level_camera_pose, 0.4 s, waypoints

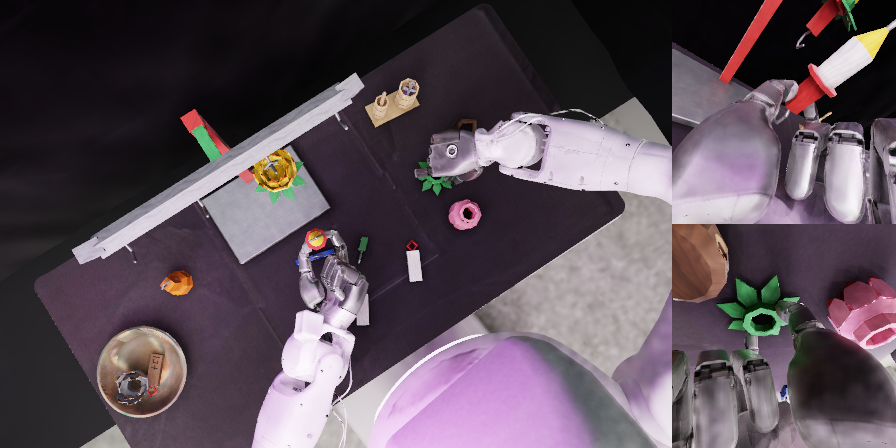R 225 1025 191, 0 100 0, 95 1 -30, 36, tips -53 -72 197, -51 -120 198, -27 -77 97, -7 -80 91, 11 -88 81. L -34 860 41, -43 -25 87, 89 3 45, 14, tips -45 83 190, -45 107 191, -27 77 97, -6 80 92, 12 87 83. Camera 1045, 0 100 8, 100 0 0
R556756298500600500595501470036t500500500i500500500m500500500r500500500l500500500 L491715260457475587589503545014t500500500i500500500m500500500r500500500l500500500

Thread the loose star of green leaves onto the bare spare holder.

R556750298499600500595501470017 L491715260457475587589503545000
